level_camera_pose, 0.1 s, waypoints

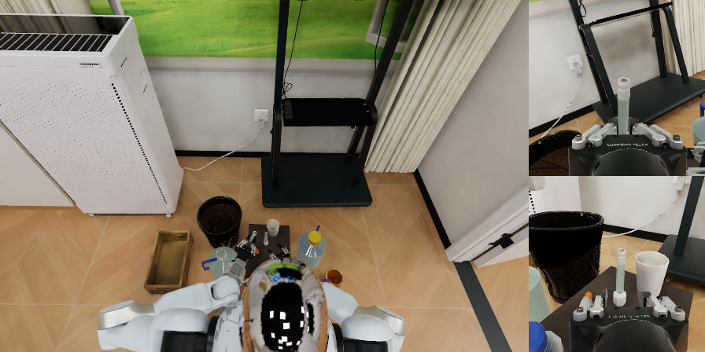R 69 1332 613, -45 42 79, 87 -1 50, 46. L -23 1146 581, 31 29 91, 89 24 -38, 15. Camera 1549, 2 78 63, 100 -2 0
R517833403455542579587499550046 L494786395531529591589524462015

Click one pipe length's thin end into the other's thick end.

R514835407455542579587500550047 L494787395531529590589523462000
